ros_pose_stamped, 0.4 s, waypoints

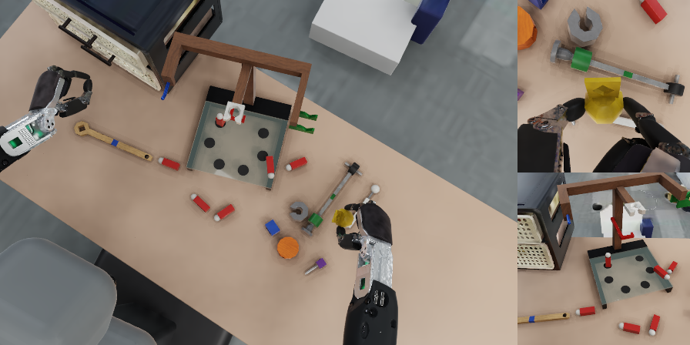R 430 -364 65, 21 34 -91, 97 2 24, 37, tips 23 17 162, 9 64 151, -2 34 79, -16 33 80, -26 24 71. L 494 285 95, 80 -16 -58, 56 54 63, 0, tips -24 39 155, -10 47 144, 2 34 81, 17 32 80, 27 23 72. Camera 226 -231 1097, 21 8 -97, 39 -92 1
right_pose: {position: {x: 0.4299, y: -0.3639, z: 0.0649}, orientation: {x: -0.668, y: -0.715, z: -0.203, w: 0.041}}
right_gripper: {position: 0.0372}
right_thumb: {thumb_x: 0.0228, thumb_y: 0.0171, thumb_z: 0.1616}
right_index: {index_x: 0.0094, index_y: 0.0643, index_z: 0.1507}
right_middle: {middle_x: -0.0019, middle_y: 0.0339, middle_z: 0.0792}
right_ring: {ring_x: -0.0161, ring_y: 0.0332, ring_z: 0.0797}
right_little: {little_x: -0.0257, little_y: 0.0244, little_z: 0.0713}
left_pose: {position: {x: 0.4936, y: 0.2846, z: 0.0946}, orientation: {x: 0.452, y: 0.764, z: 0.152, w: 0.435}}
left_gripper: {position: 0.0000}
left_thumb: {thumb_x: -0.0239, thumb_y: 0.0389, thumb_z: 0.1550}
left_index: {index_x: -0.0100, index_y: 0.0471, index_z: 0.1439}
left_middle: {middle_x: 0.0015, middle_y: 0.0338, middle_z: 0.0807}
left_ring: {ring_x: 0.0170, ring_y: 0.0323, ring_z: 0.0803}
left_little: {little_x: 0.0265, little_y: 0.0234, little_z: 0.0718}

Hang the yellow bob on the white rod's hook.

right_pose: {position: {x: 0.4153, y: -0.4094, z: 0.0567}, orientation: {x: -0.753, y: -0.567, z: -0.304, w: 0.138}}
right_gripper: {position: 0.0000}
right_thumb: {thumb_x: 0.0228, thumb_y: 0.0170, thumb_z: 0.1616}
right_index: {index_x: 0.0093, index_y: 0.0638, index_z: 0.1507}
left_pose: {position: {x: 0.4936, y: 0.2846, z: 0.0946}, orientation: {x: 0.452, y: 0.764, z: 0.153, w: 0.435}}
left_thumb: {thumb_x: -0.0239, thumb_y: 0.0385, thumb_z: 0.1552}
left_index: {index_x: -0.0100, index_y: 0.0467, index_z: 0.1437}
